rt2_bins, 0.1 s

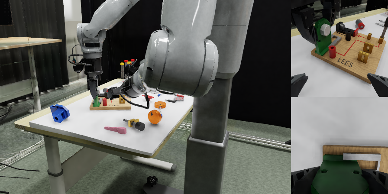R 475 -68 64, 0 1 -100, 49 -87 -1, 56. L 333 -31 89, 76 -42 -49, -49 -87 -1, 79. Camera -139 736 389, 41 -85 -32, -90 -43 0

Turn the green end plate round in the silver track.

0 129 127 128 129 128 127 207 128 128 128 128 128 128 0
